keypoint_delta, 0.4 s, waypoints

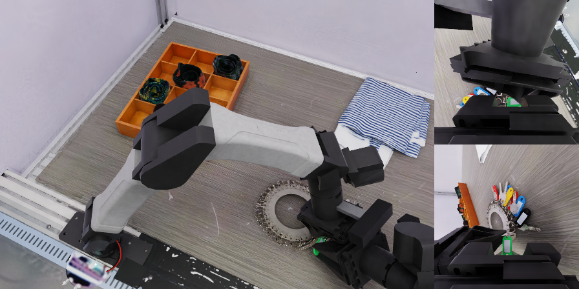R 215 668 207, -38 67 64, 38 75 -55, 18. L 220 684 255, 30 88 -37, -74 -3 -67, 14. Camera 719, 1 82 57, 100 -1 0

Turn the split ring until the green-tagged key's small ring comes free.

R502505498510519488496491507 L505495500499498495506498501
